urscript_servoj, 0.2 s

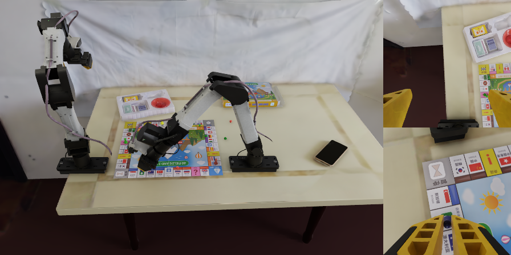R joints 98 110 62 -6 12 15, -34 106 47, 12 60 -79, 98 -18 1, 8. L joints 12 76 99 -85 7 12, 270 389 329, 48 -1 -87, -3 -100 0, 94. Camera -917 -80 923, 79 -1 -61, -1 -100 0
servoj([1.7167, 1.9199, 1.0746, -0.1048, 0.2163, 0.2547]) # right
rq_move(233) # right
servoj([0.2143, 1.3200, 1.7199, -1.4787, 0.1254, 0.2151]) # left
rq_move(0) # left

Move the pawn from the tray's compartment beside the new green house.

servoj([1.6056, 1.9079, 1.1286, -0.1187, 0.1671, 0.1950]) # right
rq_move(251) # right
